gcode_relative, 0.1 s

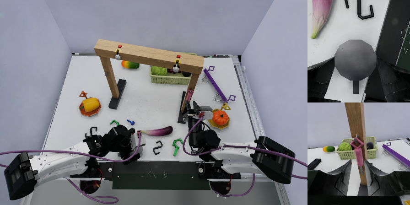R 255 -156 223, 97 0 23, 3 -99 -14, 30. L 91 105 34, 16 -68 -71, -97 -23 1, 91. Camera -172 21 944, 51 -1 -86, 0 -100 1

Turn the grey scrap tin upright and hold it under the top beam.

T1 G91 G1 X0.1 Y0.5 Z0.8 A0.1 B-0.1 C0.1 S28.9
T2 G91 G1 X0.2 Y-1.3 Z-0.9 A0.0 B0.0 C0.0 S91.4
